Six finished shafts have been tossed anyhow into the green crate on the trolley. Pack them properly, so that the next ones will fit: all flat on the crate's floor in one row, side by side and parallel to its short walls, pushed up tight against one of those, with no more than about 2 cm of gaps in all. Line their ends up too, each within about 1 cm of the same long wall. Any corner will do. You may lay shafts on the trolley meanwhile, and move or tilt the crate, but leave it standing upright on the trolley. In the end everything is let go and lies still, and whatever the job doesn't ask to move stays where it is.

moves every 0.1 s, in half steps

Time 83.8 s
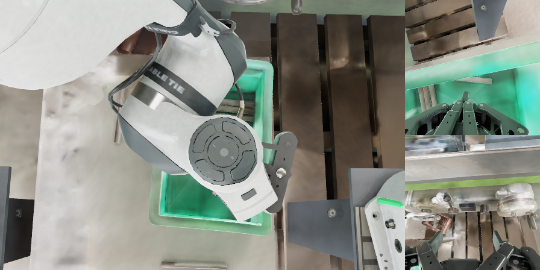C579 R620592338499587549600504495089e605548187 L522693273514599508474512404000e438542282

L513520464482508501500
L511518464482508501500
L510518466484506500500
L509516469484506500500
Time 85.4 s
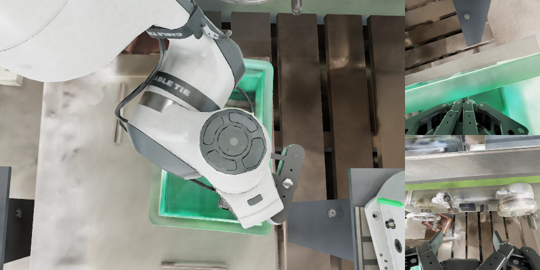C579 R620592338499587549600504495089e605548187 L525695265515599496467501405000e440547287

L497504497
hold
hold
L502496500
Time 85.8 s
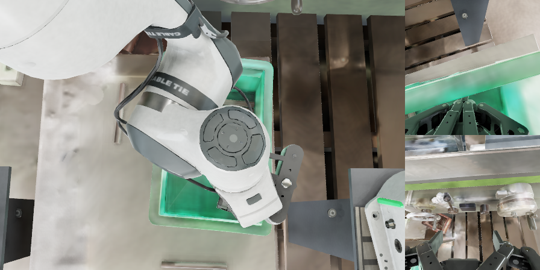C579 R620592338499587549600504495089e605548187 L525696264514599494467499406000e440548288

hold
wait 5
L502510501
L506520499
L508522498
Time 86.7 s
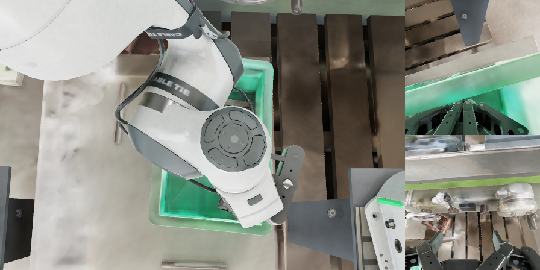C579 R620592338499587549600504495089e605548187 L525696264515599494467499406000e441548288

L509528496
L509530496
L509530496
L509530496
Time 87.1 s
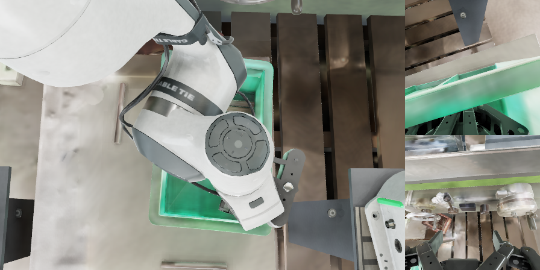C579 R620592338499587549600504495089e605548187 L526699263514599494466499406000e443550287

L509528496
L506526499
L502522501
L502518501
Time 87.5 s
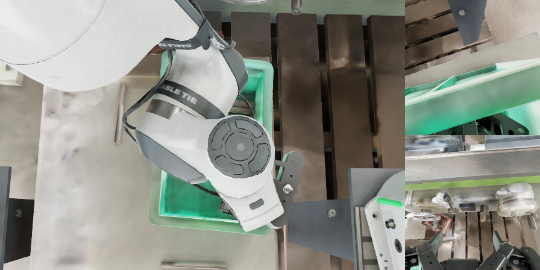C579 R620592338499587549600504495089e605548187 L526701262513599494466499406000e444551287

L502514501
L504510501
L504510501
L504510501
L504510501
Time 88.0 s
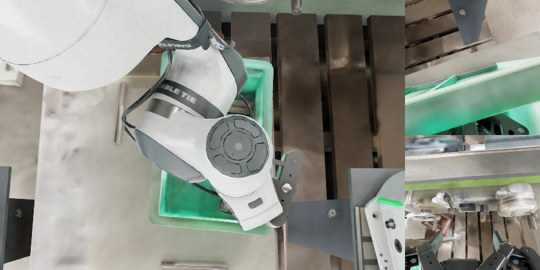C579 R620592338499587549600504495089e605548187 L526702263513599494466499406000e444551287

L504508499
L504508499
L502508500
L500508500
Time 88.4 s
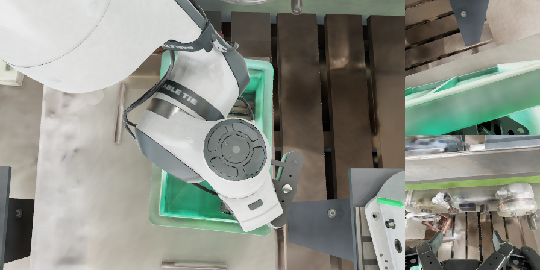C579 R620592338499587549600504495089e605548187 L526702263515599495467500406000e445551287

L498508500
L498508500
L496508501
L496508501
L490510502
L483512504
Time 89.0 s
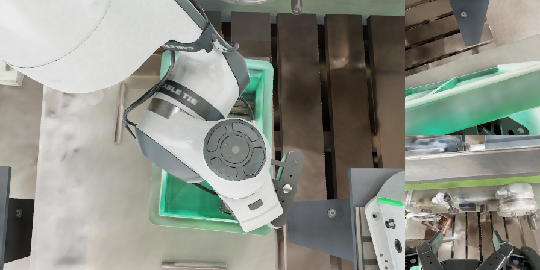C579 R620592338499587549600504495089e605548187 L527702263515599495467500406000e445551287

L473512507
L462512512
L454514514
L444514516
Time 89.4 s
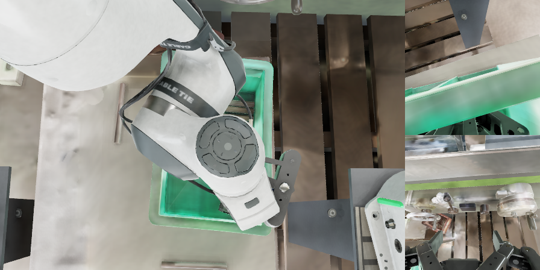C579 R620592338499587549600504495089e605548187 L526702263517598494467500406000e445551287

L437514520501498506500
L433512519502498508500
L440510517502498508500
L450510513502500508500
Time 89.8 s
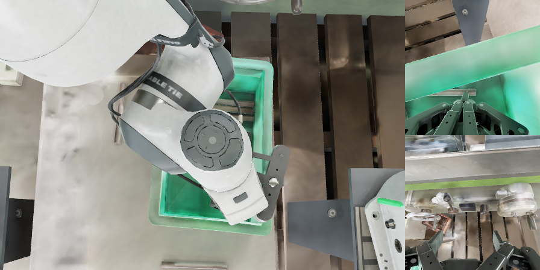C579 R620592338499587549600504495089e605548187 L523702265518598494467500405000e444550287

L453498510502500508500
L455488509501500506500
L467470507
L477452506
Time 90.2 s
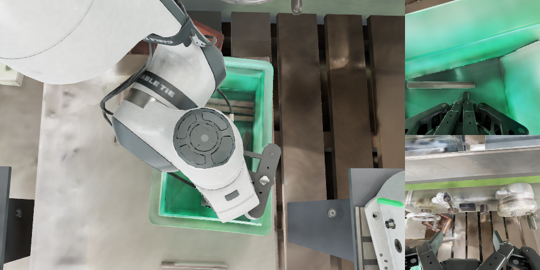C579 R620592338499587549600504495089e605548187 L519704265516599494468499405000e443550287

L486444503
L490442502
L486452503503502503500
L483462504503502505500
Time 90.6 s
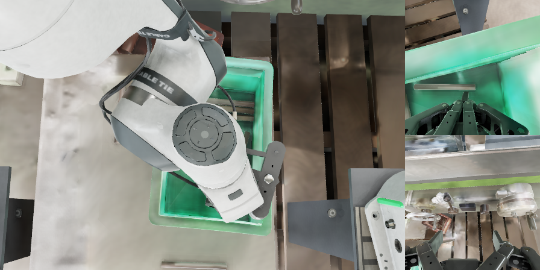C579 R620592338499587549600504495089e605548187 L521700265518598493469499405000e441548288

L476470504504504507500
L476474504504504507500
L477476506504504507500
L477476506503504505500
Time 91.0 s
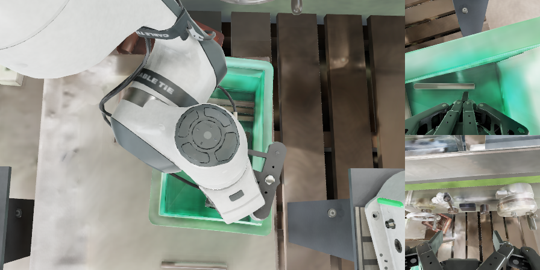C579 R620592338499587549600504495089e605548187 L520699265516598493468499405000e440547288

L479476507505502503500
L485482506
L491488504
L498494500
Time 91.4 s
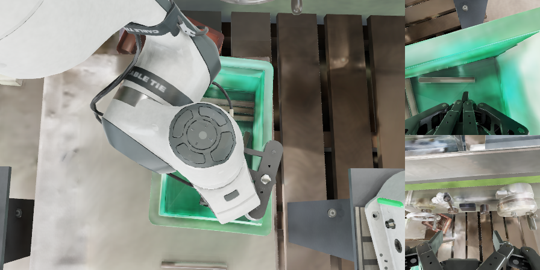C579 R620592338499587549600504495089e605548187 L517696266515599495468501405000e438544286

hold
L503504497
L503506497
L505506497
L505506497
L505506497
L505506497
L506506499
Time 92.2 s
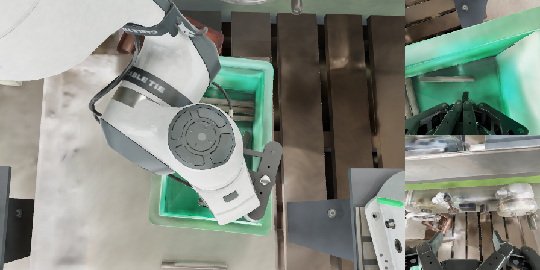C579 R620592338499587549600504495089e605548187 L517696266515599496467501405000e438544286

L506506499
L506506500
L506504500
L505504503
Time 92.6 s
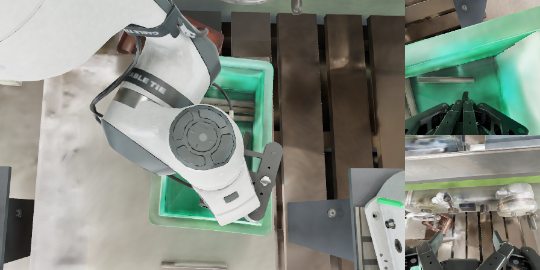C579 R620592338499587549600504495089e605548187 L517696265515599495468500405000e438544286

L505502503
hold
hold
hold
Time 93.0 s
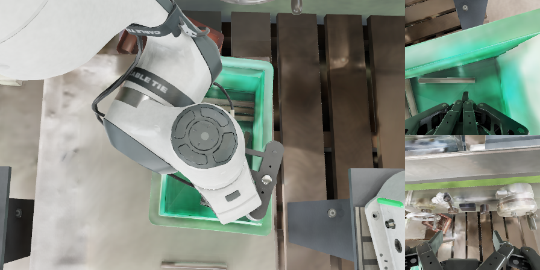C579 R620592338499587549600504495089e605548187 L518697266515599495468500405000e438545286

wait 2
L512498497
L519498495
L527498493498498500500
L527500493
L519502493
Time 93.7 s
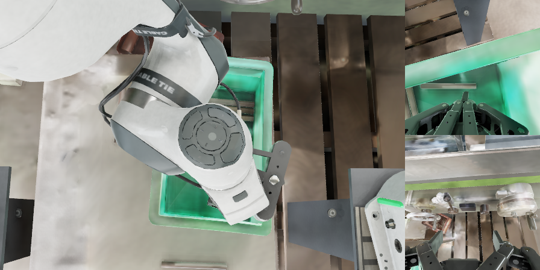C579 R620592338499587549600504495089e605548187 L521696265516599495468501405000e439545286

L515502494
L513502493
L515500494
L517500494501498504500
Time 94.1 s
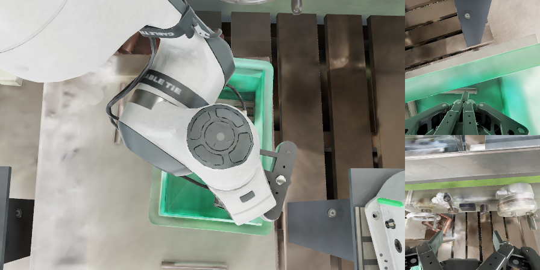C579 R620592338499587549600504495089e605548187 L524696265517598495469500405000e440546286

L511500493
L505500495
hold
hold
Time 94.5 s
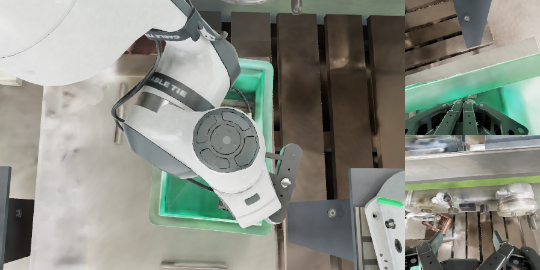C579 R620592338499587549600504495089e605548187 L526696264517598495469500405000e441547286

L496500501501498506500
L496500501501498506500
hold
hold
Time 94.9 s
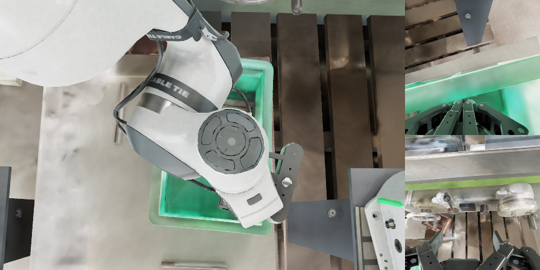C579 R620592338499587549600504495089e605548187 L525696264515599496470501405000e441547286

hold
hold
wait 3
L502512500
L505520497
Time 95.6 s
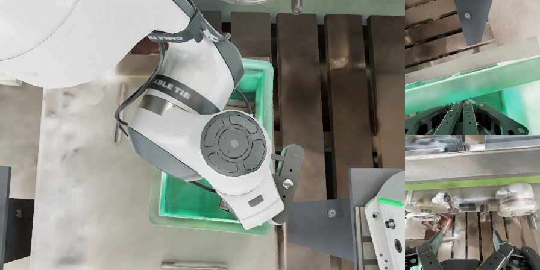C579 R620592338499587549600504495089e605548187 L525696264514599496470500405000e441547286

L507524496
L509528496
L510528498
L508524500
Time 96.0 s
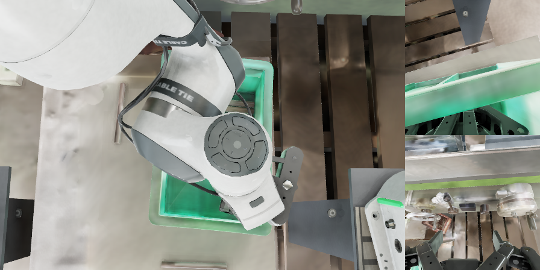C579 R620592338499587549600504495089e605548187 L525700263513599494470499405000e443550287

L508522500
L506518500
L503516503
L501514506
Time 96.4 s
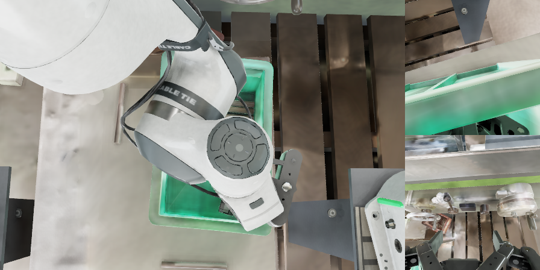C579 R620592338499587549600504495089e605548187 L525702263512599494469498405000e445551286

L501510506
L501510506
L501510506
L501510506
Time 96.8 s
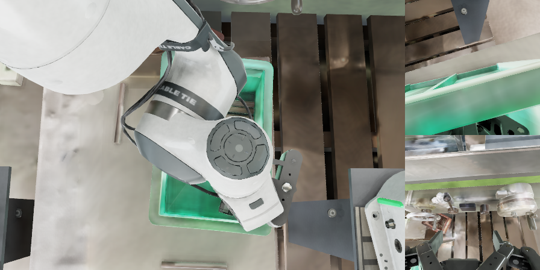C579 R620592338499587549600504495089e605548187 L525702263513599495469499405000e445551286

L501510506
L497510505
L493510506
L491510506
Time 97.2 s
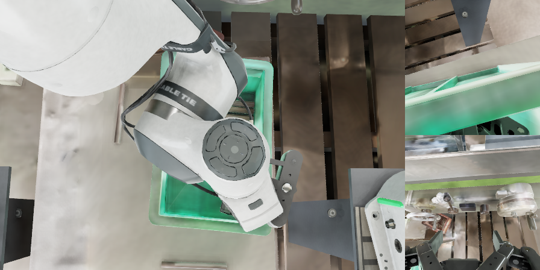C579 R620592338499587549600504495089e605548187 L526702263515599495469500405000e445551286

L491510506
L491510506
L491510506
L491510506
L491510506
L484510508
L476510510
L466512513
L458512515
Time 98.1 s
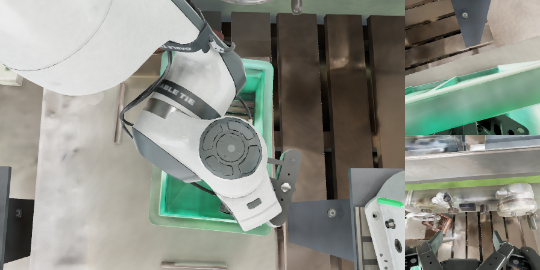C579 R620592338499587549600504495089e605548187 L526702263516598494469500405000e445551286

L449512517
L441514519
L437512520
L438510516
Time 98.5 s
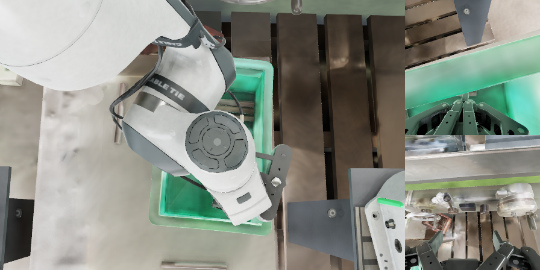C579 R620592338499587549600504495089e605548187 L523702265517599495469500405000e444550286

L447508510
L460504504
L477484500
L479470499
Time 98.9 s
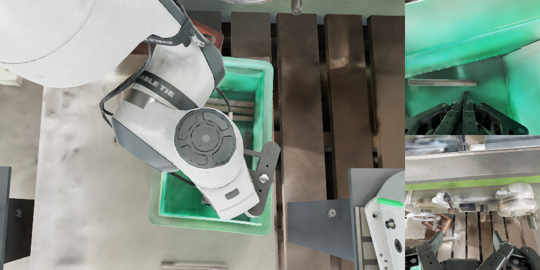C579 R620592338499587549600504495089e605548187 L518705266514599495469500405000e444550286

L482458501
L486446502
L496444499
L499450496
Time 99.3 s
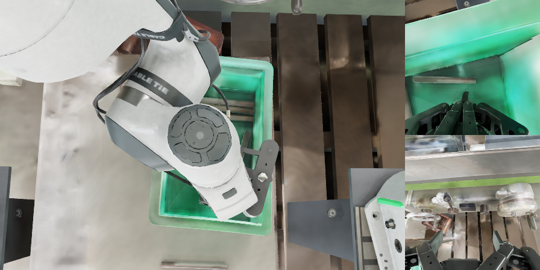C579 R620592338499587549600504495089e605548187 L517701266515599495470500405000e441547286

L495462497
L491474498
L489480499
L488484501
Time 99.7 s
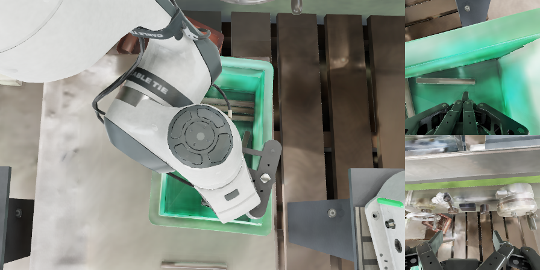C579 R620592338499587549600504495089e605548187 L518698266516599495470500404000e440545286

L490484502
L490484502
L492484502
L492488502
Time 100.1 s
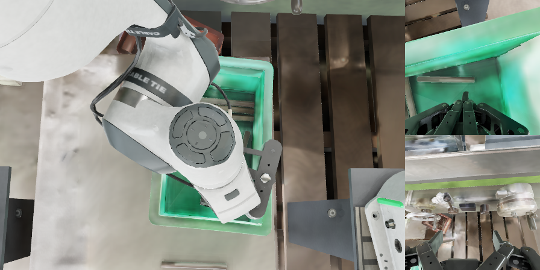C579 R620592338499587549600504495089e605548187 L517697266515599495470500405000e439545286

L494492501
hold
hold
hold
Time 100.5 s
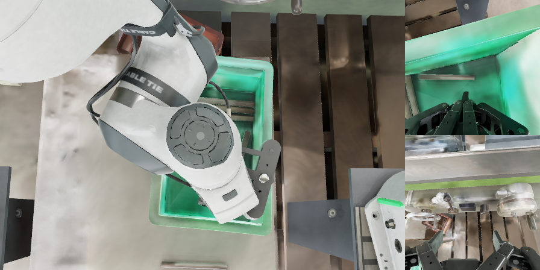C579 R620592338499587549600504495089e605548187 L516696266515599496469501405000e438543285

L504504499
L504504499
L504504499
L504504499
L504504499
L504504499
L504504499
L519502495496500493500
L533502492494500485500
L535502491494500485500
L539504490493500481500
L538506488493500481500
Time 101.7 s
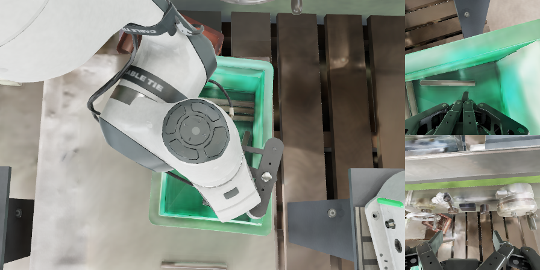C579 R620592338499587549600504495089e605548187 L519695266519598494469500405000e438544285

L538506488493500481500
L536506487494498483500
L532504488495498487500
L530504486495498487500
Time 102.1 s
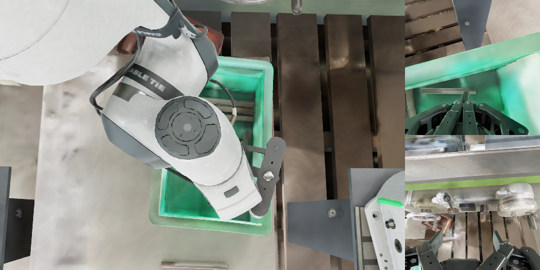C579 R620592338499587549600504495089e605548187 L524695265526596491469500405000e441545284

L528502487495498487500
L528504489495498487500
L522504490495500489500
L516504492496500493500
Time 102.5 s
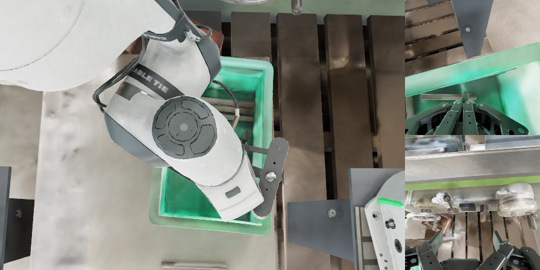C579 R620592338499587549600504495089e605548187 L526695264530595490469500405000e443546282

L512504491497500495500
L509504494
L508502492
L508502492
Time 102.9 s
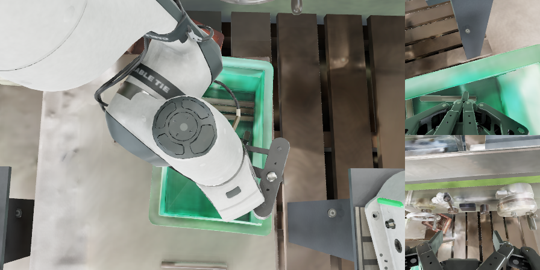C579 R620592338499587549600504495089e605548187 L527695264531595490469500405000e443547282

L507504494
L505504495
L503502497
hold
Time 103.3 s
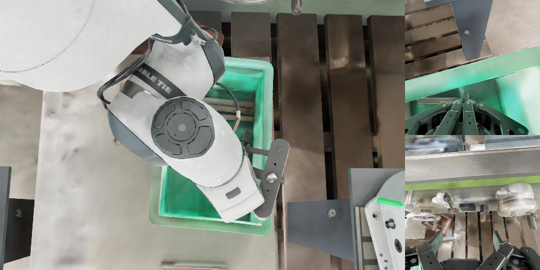C579 R620592338499587549600504495089e605548187 L528696263532594489469499405000e444548282

hold
hold
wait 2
L502512500
L505522497
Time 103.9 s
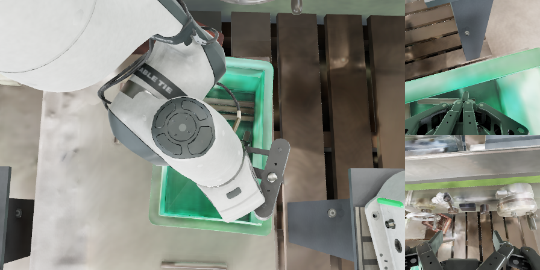C579 R620592338499587549600504495089e605548187 L528696263532594489469500405000e444548282

L507524496
L510528491
L510526491e528520478
L510526491e527518477
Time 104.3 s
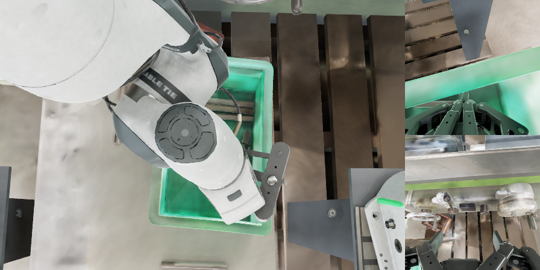C579 R620592338499587549600504495089e605548187 L529700262532594489469500405000e447550280

L509524494
L509522494
L504518499
L499516504
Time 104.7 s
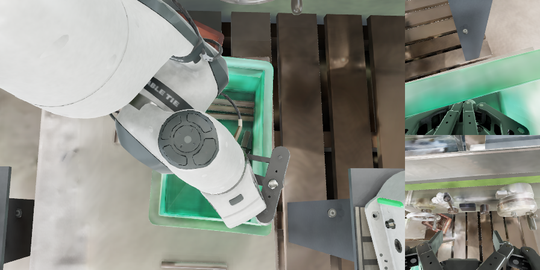C579 R620592338499587549600504495089e605548187 L529702261532594489470499405000e450552277

L498512507
L497510505
L499506502
L500504502
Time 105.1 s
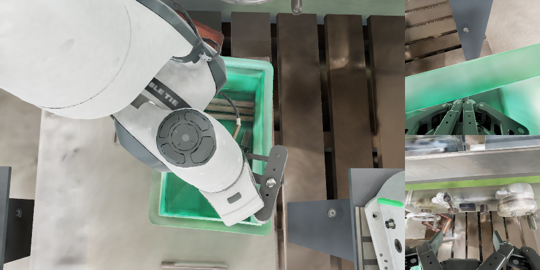C579 R620592338499587549600504495089e605548187 L529703261532594489470499405000e450552277

L500504500
L500504502
L500504500
L498504499
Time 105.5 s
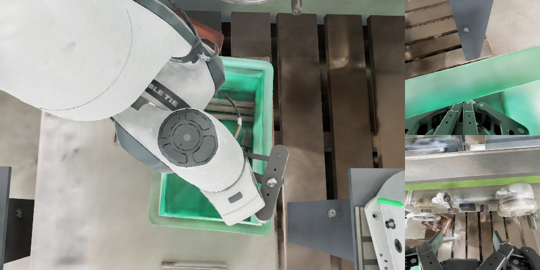C579 R620592338499587549600504495089e605548187 L529703262532594489469500405000e451552277

hold
hold
hold
hold
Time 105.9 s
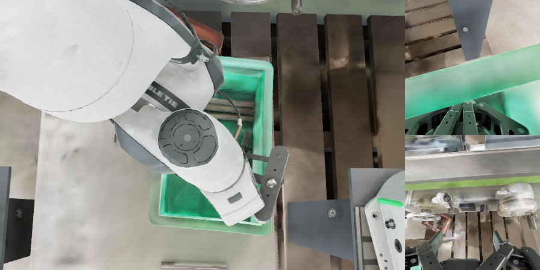C579 R620592338499587549600504495089e605548187 L529704261532594489469500405000e451553277

hold
L490498502502498501500e497492495
L485498506503498503500e493490498
L475496508504498507500
L470494512505498511500
L461494518506498515500
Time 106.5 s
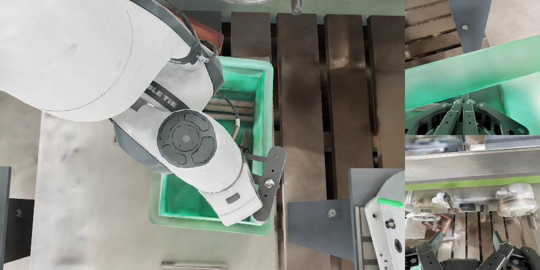C579 R620592338499587549600504495089e605548187 L528704262531595489469499405000e450552278

L452494523507498519500
L449494527507500519500
L450494529509500518500e470474518
L457494525508500515500e475476508
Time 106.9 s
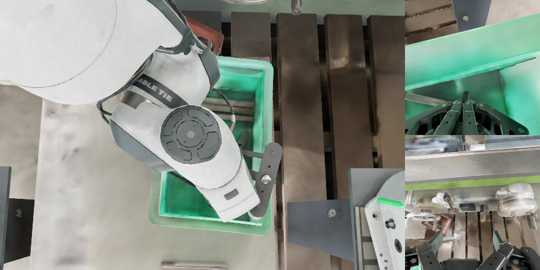C579 R620592338499587549600504495089e605548187 L524704264525596491470499405000e447551282

L462494522508500515500
L470490514507500511500
L476484512506500509500
L480474511504500507500
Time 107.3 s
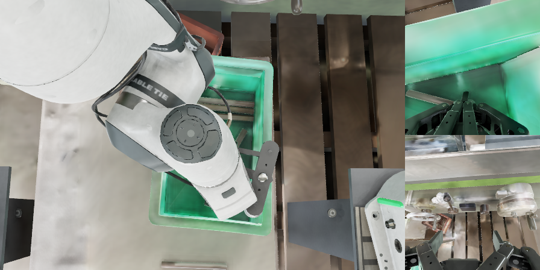C579 R620592338499587549600504495089e605548187 L521704265522597492470499405000e446550282

L485462512504500507500
L492450510505500505500
L496442509505500505500
L494452510505500505500
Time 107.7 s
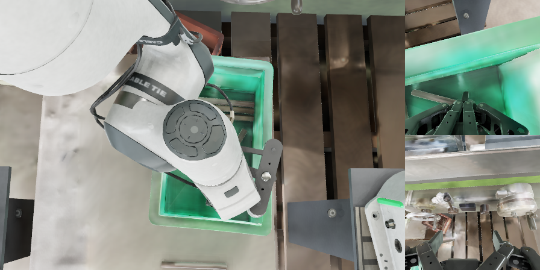C579 R620592338499587549600504495089e605548187 L522700265522597491470498405000e443547283

L492464508505500505500
L488476511505500505500
L486484510505500505500
L488486509505500505500
